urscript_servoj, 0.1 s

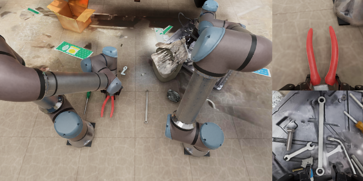R joints 78 -66 95 -119 -90 163, 633 -331 99, 0 0 -100, 10 -99 0, 43. L joints 45 -93 138 -115 -105 -36, 232 189 34, -42 4 -91, 9 100 1, 47. Camera -172 10 935, 46 2 -89, 7 -100 1
servoj([1.3566, -1.1502, 1.6498, -2.0791, -1.5693, 2.8376]) # right
rq_move(129) # right
servoj([0.7927, -1.6146, 2.4019, -2.0047, -1.8391, -0.6299]) # left
rq_move(118) # left

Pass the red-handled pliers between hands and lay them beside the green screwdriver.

servoj([1.3581, -1.1488, 1.6500, -2.0784, -1.5707, 2.8417]) # right
rq_move(128) # right
servoj([0.7963, -1.5714, 2.4285, -2.0711, -1.8329, -0.6159]) # left
rq_move(58) # left
